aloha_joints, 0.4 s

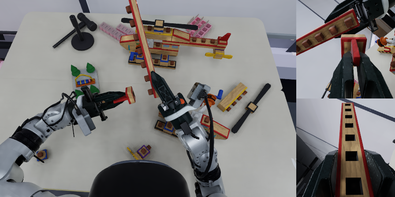R joints -24 -9 9 -40 99 14 -28, 303 -17 298, 76 53 38, 48 -8 -87, 31. L joints -49 74 -57 4 -29 -60 -12, 273 60 250, 22 -96 19, -55 -28 -79, 6. Camera 63 -5 700, 42 1 -91, 1 -100 0
[-0.858, 1.283, -0.999, 0.071, -0.514, -1.051, -0.201, 0.07, -0.418, -0.165, 0.150, -0.698, 1.719, 0.249, -0.494, 0.38]

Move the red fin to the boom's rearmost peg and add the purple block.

[-0.821, 1.183, -0.769, 0.244, -0.047, -1.146, 0.034, 0.00, -0.647, -0.100, 0.168, -0.679, 1.769, 0.124, -1.015, 0.00]
